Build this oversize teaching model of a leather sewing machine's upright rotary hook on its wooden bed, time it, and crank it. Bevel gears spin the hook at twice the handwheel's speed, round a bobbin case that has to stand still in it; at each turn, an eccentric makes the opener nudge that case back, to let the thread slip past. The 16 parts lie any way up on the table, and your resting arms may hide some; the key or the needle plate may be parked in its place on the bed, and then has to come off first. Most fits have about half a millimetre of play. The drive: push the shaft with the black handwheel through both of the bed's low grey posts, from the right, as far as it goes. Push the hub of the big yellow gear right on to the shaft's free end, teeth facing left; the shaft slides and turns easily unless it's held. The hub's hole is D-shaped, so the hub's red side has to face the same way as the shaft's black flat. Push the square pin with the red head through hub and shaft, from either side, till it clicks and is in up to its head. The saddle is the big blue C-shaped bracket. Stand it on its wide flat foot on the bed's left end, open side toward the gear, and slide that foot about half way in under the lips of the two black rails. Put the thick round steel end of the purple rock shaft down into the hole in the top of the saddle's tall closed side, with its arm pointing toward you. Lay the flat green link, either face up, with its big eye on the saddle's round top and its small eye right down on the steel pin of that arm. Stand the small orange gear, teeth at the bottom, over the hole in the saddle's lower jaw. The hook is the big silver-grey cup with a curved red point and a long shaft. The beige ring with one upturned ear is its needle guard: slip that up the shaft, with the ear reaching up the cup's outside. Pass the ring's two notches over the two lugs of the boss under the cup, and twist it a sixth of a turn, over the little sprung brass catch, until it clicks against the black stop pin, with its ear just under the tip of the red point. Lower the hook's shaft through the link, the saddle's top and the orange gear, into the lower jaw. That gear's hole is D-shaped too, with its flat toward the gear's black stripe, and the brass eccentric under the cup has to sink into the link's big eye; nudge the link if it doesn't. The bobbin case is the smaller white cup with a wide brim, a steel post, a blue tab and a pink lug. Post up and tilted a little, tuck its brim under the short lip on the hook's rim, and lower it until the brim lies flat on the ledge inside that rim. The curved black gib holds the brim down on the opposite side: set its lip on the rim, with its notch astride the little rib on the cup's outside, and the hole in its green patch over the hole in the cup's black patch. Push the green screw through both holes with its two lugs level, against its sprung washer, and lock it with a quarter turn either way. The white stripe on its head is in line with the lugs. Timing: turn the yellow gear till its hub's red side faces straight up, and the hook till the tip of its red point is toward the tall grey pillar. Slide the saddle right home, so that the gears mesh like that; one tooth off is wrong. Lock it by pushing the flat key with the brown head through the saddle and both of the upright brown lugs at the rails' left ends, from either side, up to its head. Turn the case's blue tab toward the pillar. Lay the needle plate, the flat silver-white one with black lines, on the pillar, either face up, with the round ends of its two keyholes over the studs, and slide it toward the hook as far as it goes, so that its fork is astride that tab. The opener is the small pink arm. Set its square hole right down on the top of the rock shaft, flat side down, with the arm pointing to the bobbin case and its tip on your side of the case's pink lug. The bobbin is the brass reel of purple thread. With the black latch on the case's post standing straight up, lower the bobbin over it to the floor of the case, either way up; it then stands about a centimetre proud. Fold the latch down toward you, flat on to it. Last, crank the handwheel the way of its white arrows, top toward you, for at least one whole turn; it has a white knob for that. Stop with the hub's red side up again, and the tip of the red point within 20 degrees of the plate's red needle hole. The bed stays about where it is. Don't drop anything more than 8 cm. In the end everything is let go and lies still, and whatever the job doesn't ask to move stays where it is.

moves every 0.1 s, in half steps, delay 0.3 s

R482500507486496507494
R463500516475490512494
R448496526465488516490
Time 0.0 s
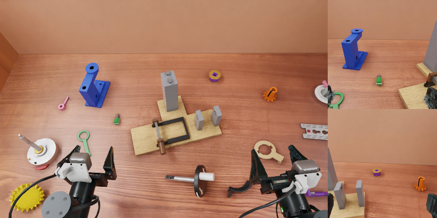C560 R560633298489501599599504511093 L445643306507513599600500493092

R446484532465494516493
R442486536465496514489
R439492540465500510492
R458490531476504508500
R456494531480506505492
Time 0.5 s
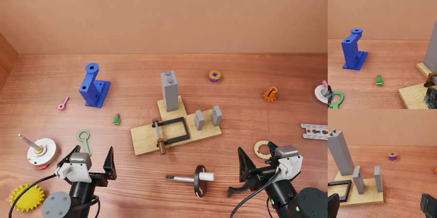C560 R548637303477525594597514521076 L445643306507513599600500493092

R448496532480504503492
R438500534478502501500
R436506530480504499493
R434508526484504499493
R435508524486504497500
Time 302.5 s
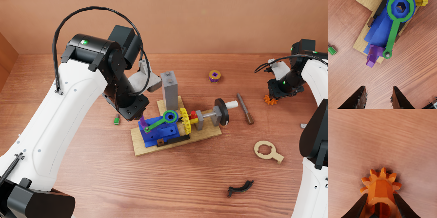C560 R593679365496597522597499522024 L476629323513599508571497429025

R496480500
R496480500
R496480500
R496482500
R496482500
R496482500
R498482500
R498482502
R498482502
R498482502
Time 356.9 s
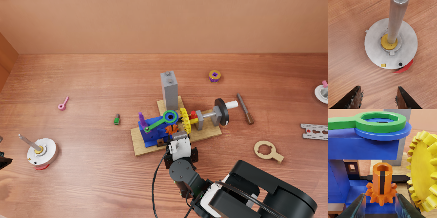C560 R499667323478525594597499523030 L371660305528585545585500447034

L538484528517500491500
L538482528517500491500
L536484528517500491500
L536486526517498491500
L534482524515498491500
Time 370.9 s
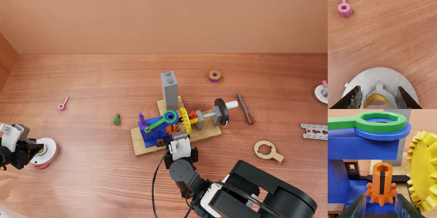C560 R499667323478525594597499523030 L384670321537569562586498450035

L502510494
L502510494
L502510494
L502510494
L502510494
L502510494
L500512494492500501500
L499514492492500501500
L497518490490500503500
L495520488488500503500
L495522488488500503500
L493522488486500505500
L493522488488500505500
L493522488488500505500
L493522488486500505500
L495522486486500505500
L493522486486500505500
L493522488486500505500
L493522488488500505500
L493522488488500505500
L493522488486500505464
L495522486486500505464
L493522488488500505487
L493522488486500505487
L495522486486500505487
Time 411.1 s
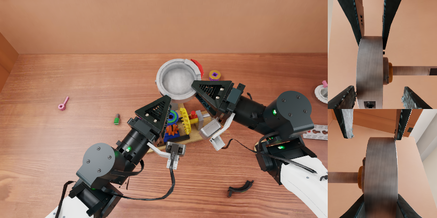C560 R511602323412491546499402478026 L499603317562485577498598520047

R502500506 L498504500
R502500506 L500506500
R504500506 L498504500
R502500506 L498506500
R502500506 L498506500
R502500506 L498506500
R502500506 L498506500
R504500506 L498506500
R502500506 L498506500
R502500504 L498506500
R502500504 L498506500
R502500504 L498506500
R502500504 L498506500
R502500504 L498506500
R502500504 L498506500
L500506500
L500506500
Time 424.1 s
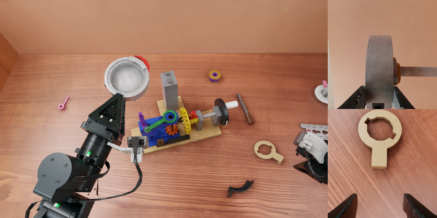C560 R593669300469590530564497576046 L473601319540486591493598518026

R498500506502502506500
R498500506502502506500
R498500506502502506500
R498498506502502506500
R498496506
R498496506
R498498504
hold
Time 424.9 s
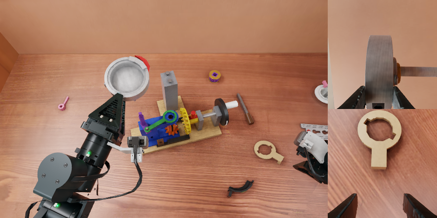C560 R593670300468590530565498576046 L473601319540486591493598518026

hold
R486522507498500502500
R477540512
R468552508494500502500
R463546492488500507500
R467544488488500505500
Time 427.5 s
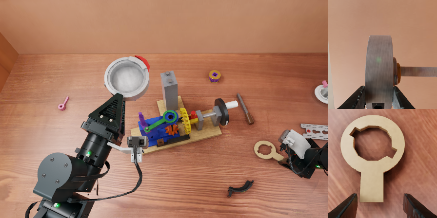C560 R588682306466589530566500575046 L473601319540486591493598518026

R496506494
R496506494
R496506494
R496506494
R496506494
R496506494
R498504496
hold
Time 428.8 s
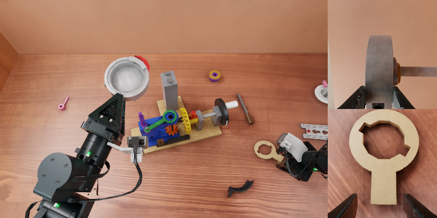C560 R586684304466590528566501575046 L473601319540486591493598518026

R500500500500500500480
R500500500500500500480
R498500500500500500480
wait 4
L513500511487508493490
L524500524475516488490
L532492532465520480490
L534466528468522474490
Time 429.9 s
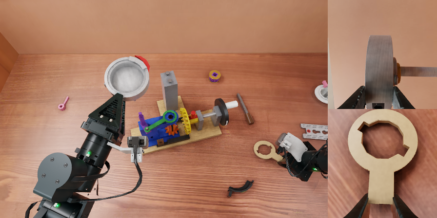C560 R586684304466590528566501575021 L473601319540487591493598517026

L534448522472522470490
L533448520470522468490
L531460518466520468490
L531466518464520468490
R498472498 L529466516464518468490
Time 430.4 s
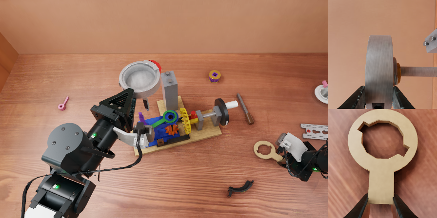C560 R586684304466590528566501575021 L479606326549510587503599487026

R496442498500500496490 L529462514464516468490
R484420501507500485490 L527462510466514468490
R479404515518500475490 L525462508468514470490
R479416513516502475490 L518464505476512476490
R468432496513506479490 L516466503478510477490
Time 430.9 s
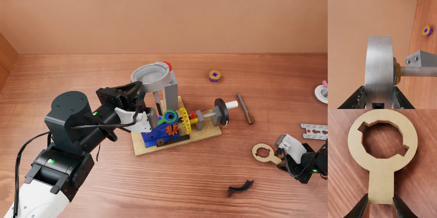C560 R583677303469591527565500576021 L484607330559527576518588455026

R463438490513508479490 L516468501476510478490
R457430491516510477490 L516468503474510478490
R459424493523512480490 L516468503474508478490
R459426491525516484490 L516468501474508478490
R463430488525516486490 L516468499474508478490
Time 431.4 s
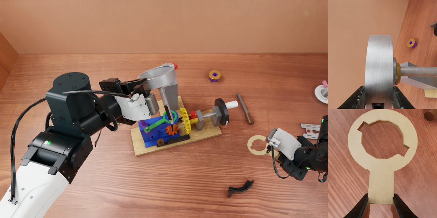C560 R573663303482591538561480577021 L486607332564535568525575438026

R461430491527518490490 L516468499472508476490
R463430490530518494490 L516468499470508476490
R469438492528520498490 L516470499472508476490
R469436492530520504490 L516470497470508476490
R468432494533520508490 L516470495468508474490
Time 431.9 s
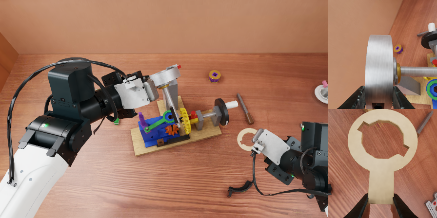C560 R562650301490583555560461570021 L488606333568541561531559426026

R474438498531518508490 L516468495472508478490
R474434500533520512490 L516468495470506476490
R472432498533520516490 L516468493466506474490
R482442499527518514490 L514470493472506476490
R482438499529520520490 L514468493468506474490
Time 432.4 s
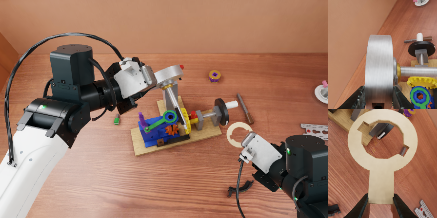C560 R552638299488569571564450558021 L489606333572546552537539416026

R474432500534518526490 L515468489462508472490
R466422496536516534490 L515466489456506471490
R470422496535518538490 L515466489456506469490
R474426498531518540490 L515462489454506467490
R476426498529516542490 L517462487454506467490
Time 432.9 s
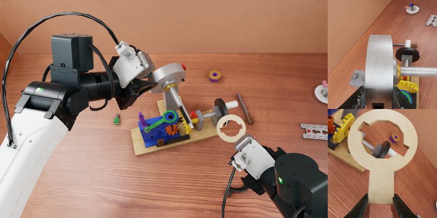C560 R542626298481550584573449546021 L490605334576550543542514410026

R478428495525514544490 L517460487452504465490
R480430495523512547490 L517460485452504465490
R480434495519510549490 L515460483450504465490
R480436495517508549490 L513458483450504465490
R478438495513506549490 L513456483450504465490
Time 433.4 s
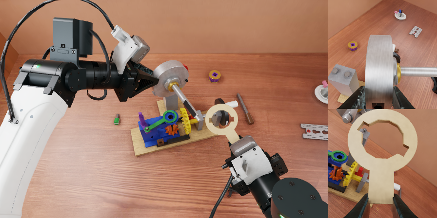C560 R532612297471526592585464537021 L491603335580551531545481413026

R478440495511506549490 L513454485451502463490
R490462501506506534490 L513458483464504468490
R492472503502506530490 L511464483476506474490
R490470503502504528490 L511468481487508479490
R486466501504502530490 L511472483491510483490
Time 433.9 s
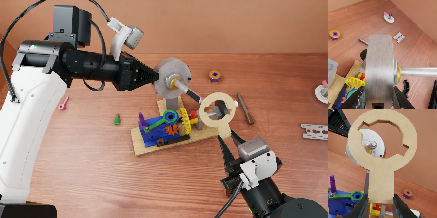C560 R524600295464506593593488536021 L491601335585548521546452425026

R494474502503504522490 L509474483493510482490
R496478502501504520490 L509474483493510482490
R496480502501502518490 L509474483493510482490
R496480502501502518490 L509474483495510484490
R496480500501502516490 L509474483495510484490
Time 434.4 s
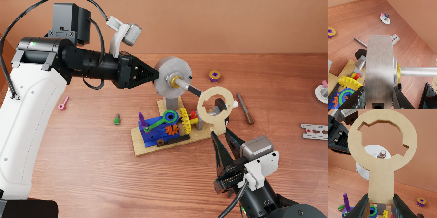C560 R521595295463498593593502537021 L492600335586547520545449427026

R496480500501502516490 L509474483495508484490
R496480502501502516490 L509474483495508484490
R498480502501502514490 L509476483493508484490
R502486502501502510490 L509476483495510484490
R504488502500504506490 L509476483495510484490
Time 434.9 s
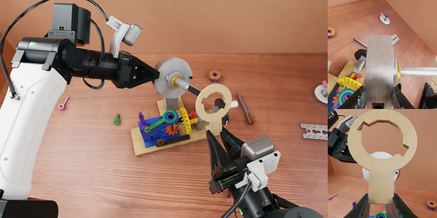C560 R519592294462494592592511539021 L492600335586547520545449427026

R506488504500504504490 L509474483495510484490
R506488504 L509476483495510484490
R506486504 L509474483495510484490
R508486503 L509476483495510484490
R508486503 L509474483495510484490
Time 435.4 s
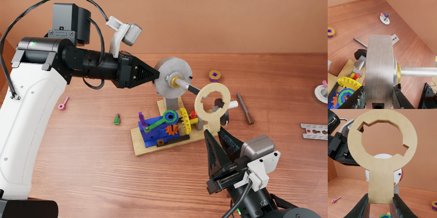C560 R518592294462494592591514539021 L492600335586547520545448427026

R508486503 L509476483495510484490
R508486503 L509476483495510484490
R508486503 L509476483495510484490
R508486503 L509474483495510484490
R506486502 L509474483495510484490
R504486500 L507476485497508484490
R504486500 L507478487497508486490
R504486502 L507480487497508486490
R504486502 L507480487497508486490
R502486500 L507480487497508486490
R502486500 L507480487497508486490
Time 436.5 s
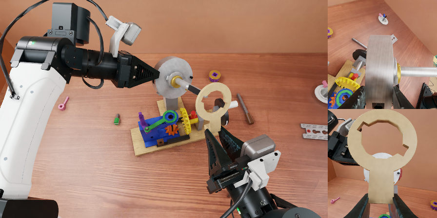C560 R518592294463494593592514538021 L492599334587546519544447427026

R502486500 L507480487497508486490
R504486500 L507480487497508488490
R504486500 L507482487497508488490
R504486500 L507486489497506492490
R504486500 L505490492497504492490
R504486500 L504492494498504494490
R504486500 L504492494498504494490
R503498510504498502490 L504492494498504494490
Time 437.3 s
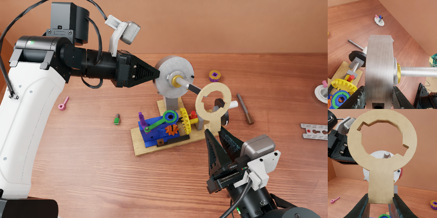C560 R518592294463494593592514538021 L492598333588544517541446427026

R501512522504496502490 L504492494498504494490
R496528528504492498490 L506490494498504494490
R484552527501486492490 L506492494498504494490
R472564530499484488490 L506492494498504494490
R466562530499484490490 L504492494498504494490
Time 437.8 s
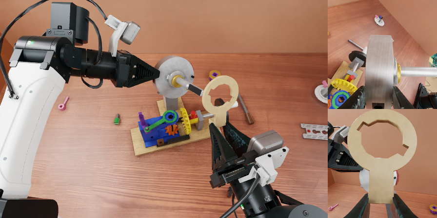C560 R521589297466489593592517536021 L492598333588544517541446427026

R460564537497486490490 L504492494498504494490
R459566541497488490490 L506492494498504494490
R461568543495490490490 L504492494498504494490
R463568543495492490490 L504492494498504494490
R469564540495494492490 L507490491500506494490
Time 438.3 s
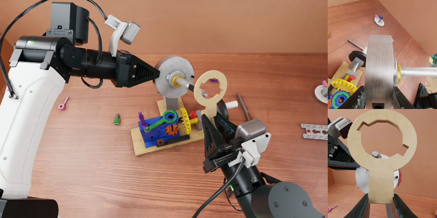C560 R516597306462488591590515540021 L492598333588544517541446427026

R472560534495494492490 L507490491500506494490
R480550525498494494490 L505490492500506494490
R487540513498496494490 L505490492500506494490
R489534511498496496490 L505490492500506494490
R491530511 L505492492500504494490
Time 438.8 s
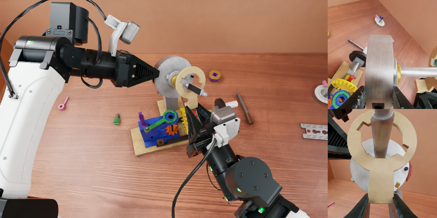C560 R510605315460490591590513541021 L492598334588544518542445427026

R491532511498496496490 L505492492500504494490
R493530511498496496490 L506494494500504496490
R493524509 L506494494
R493524509 L504494494
R493522509 L504494494
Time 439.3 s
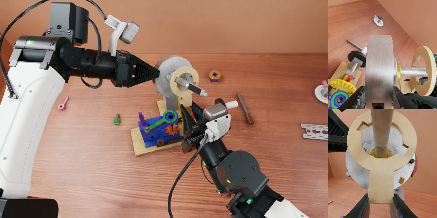C560 R507609318459491591590513542021 L492598333589543517541445427026

R494516506 L504494494
R496512502 L506494494
R498506500 L506494494
R500504498 L504494496
L504496496
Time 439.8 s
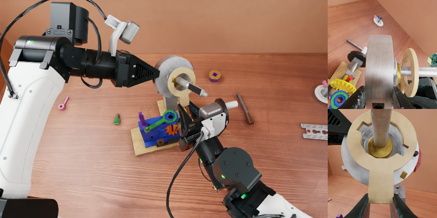C560 R506612320459492591590512542021 L492598333589543517540445427026

R500504498 L504494496
L504496496
R500504498 L504496496
R500504498 L504496496
R500506498 L504496496
R500506498 L504496496
R502506498 L504496496
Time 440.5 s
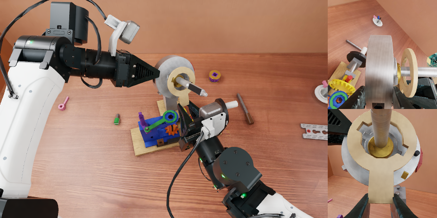C560 R506612320458491590590512543021 L492597333589543516540444427026

R502508500 L502498498
R502506500
R502508498
R502508498
R502508498
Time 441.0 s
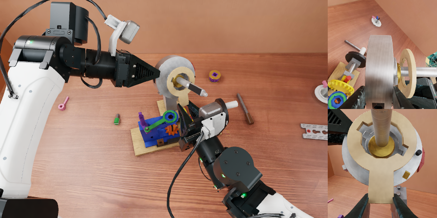C560 R506611320458491590589512543021 L492597333589542516539444427026

R502508498
R502508498
R502508498
R502508498
R502508498
R500506500
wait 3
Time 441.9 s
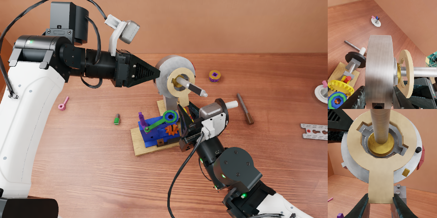C560 R506612320458492590589512543021 L492597333590542516539444427026

hold
R498500498500502496490
R496500498
R498500502
R499502508
R497504508
R493502509
R496496506
R498492506
R498492506
R498492506
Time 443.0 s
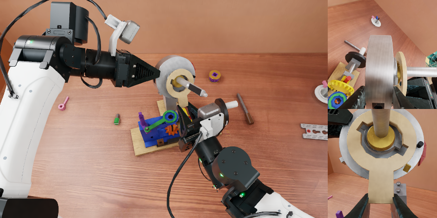C560 R506614320458493590590512543021 L493597333590542516539444427026

R498492504
R498492504
R498492504
R498492504
R498490504
R498490504
R498490504
R496490504
R496490504
R496490504
R496490504
R498490504
R498490502
R498490502
R498490502
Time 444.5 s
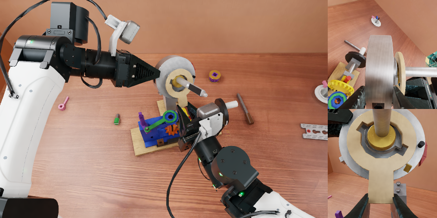C560 R505614321458493590590511543021 L493597333590542516539444427026

R498490502
R500488500
R500488500
R500490500
R500490500
R500490500
R498490500
R496488502
R496490504
R496494506
R496498504
hold
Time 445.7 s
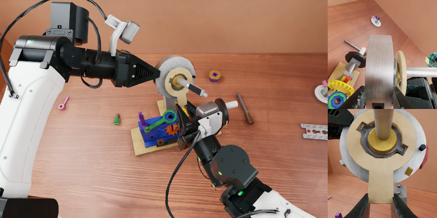C560 R505613321458492590590511543021 L493597333590542516539444427026

hold
hold
hold
hold
hold
hold
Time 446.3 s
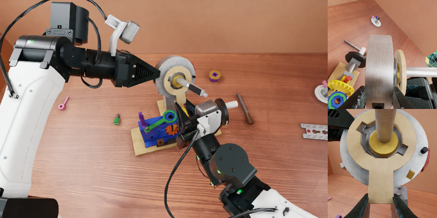C560 R505613322458492590590511543021 L493597333590542516539444427026

hold
hold
hold
hold
hold
R500500500500502500490
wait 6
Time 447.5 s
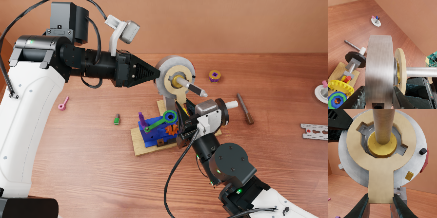C560 R505613322459492591590511542021 L493597333590542516539444427026

hold
R500502500
R498502502
R498504504
R500502506
R500502506
R498504506
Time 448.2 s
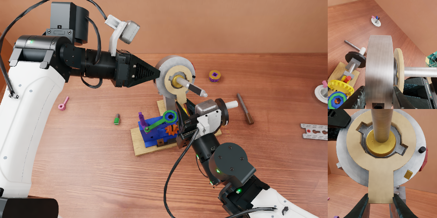C560 R505613322459493591590511541021 L492597333589542516539444427026

R498504504
hold
hold
hold
R500502502
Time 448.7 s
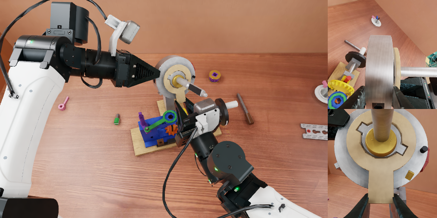C560 R504613323459493591590511541021 L492597333589542516539444427026

R498504504
R496506504
R496504506
R498504504
hold
hold
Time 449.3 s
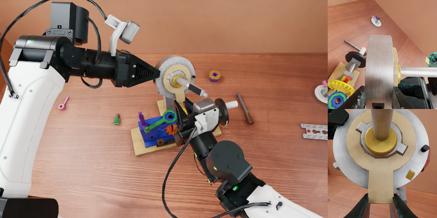C560 R504614324460492591591511541021 L492597333589542516539444427026

hold
R504502504505494492490
R510500505509488481490 L500498500
R514502505514482475490 L498500500
R514502503516480471490
R510514497514476467490 L506494494500504498490
R505524492512472463490 L511490489500506494490
